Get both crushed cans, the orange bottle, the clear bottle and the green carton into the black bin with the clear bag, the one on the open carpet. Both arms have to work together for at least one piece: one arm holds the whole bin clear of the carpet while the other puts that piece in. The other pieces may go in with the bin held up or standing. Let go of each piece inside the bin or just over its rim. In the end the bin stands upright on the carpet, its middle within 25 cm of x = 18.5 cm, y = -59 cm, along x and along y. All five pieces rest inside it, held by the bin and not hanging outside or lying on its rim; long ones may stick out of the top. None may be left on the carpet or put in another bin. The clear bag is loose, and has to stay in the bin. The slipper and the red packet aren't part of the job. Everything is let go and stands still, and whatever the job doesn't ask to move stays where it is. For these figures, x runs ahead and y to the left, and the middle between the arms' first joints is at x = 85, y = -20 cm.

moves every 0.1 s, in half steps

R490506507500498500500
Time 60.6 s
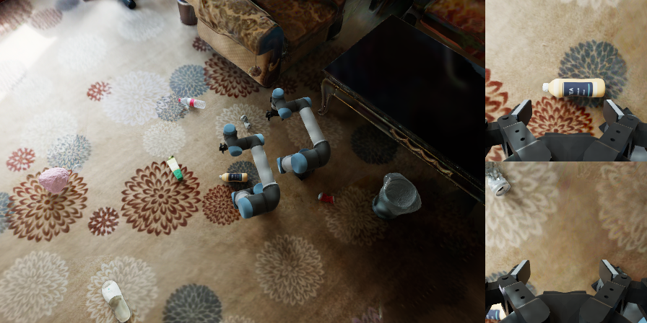C562 R557999601502600498600498500085 L476999534499600500600501500085

R481514515500496500500
R455534537500488500500
R432552557500482500500
R401576581501476501500
R378594600500470503500
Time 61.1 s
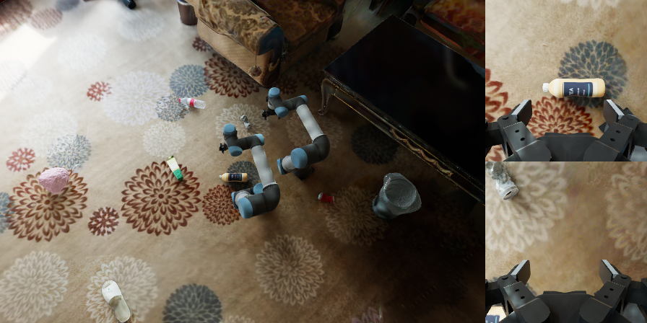C562 R549999608502600498600498506085 L476999534499600500600501500085

R362608612500466503500
R354618618500462503500
R349626620500460503500
R349634620501460501500
R352640617501460501500
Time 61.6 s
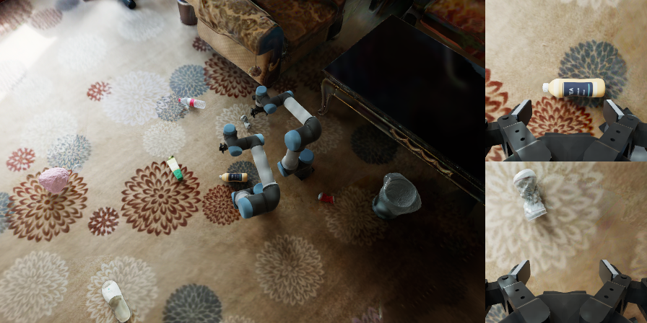C562 R528999626501600499597500525085 L476999534499600500600501500085

R355646614501460501500
R366646605501462501500
R375644597501464501500
R394630582500468500500
R411616567500472500500
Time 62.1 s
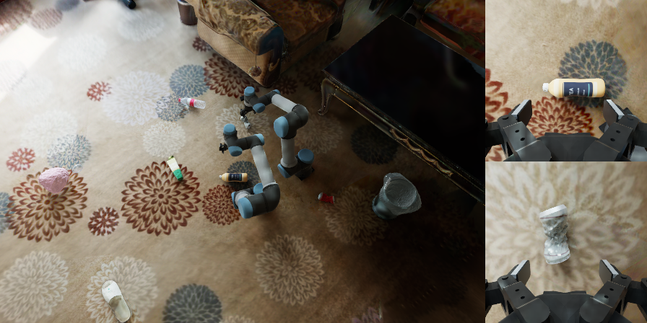C562 R509999642500600500590500543085 L476999534499600500600501500085

R434590551500480500500
R452568535500484500500
R470546521500490500500
R482528511
R490516505
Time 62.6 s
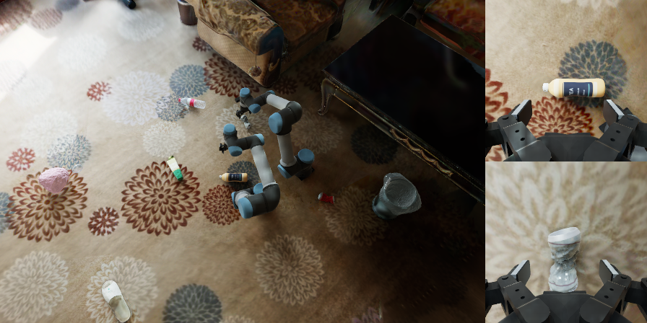C562 R502999647500600501587500550085 L476999534499600500600501500085

R494510500
R497506500
R499504499
hold
hold
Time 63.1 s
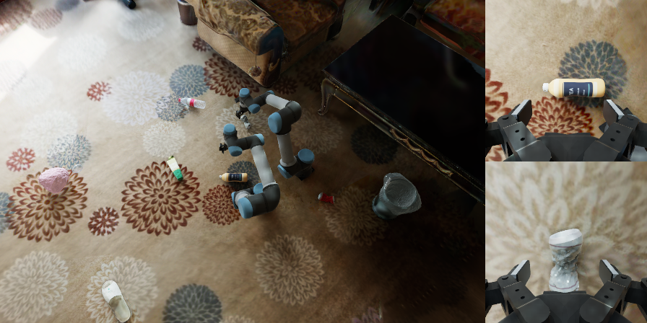C562 R501999647500600500586500551085 L476999534499600500600501500085

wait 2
R499514501499504501500
R499530504499508501500
R492566517500508500500
R486596530500508500500
R486600533
R486594533
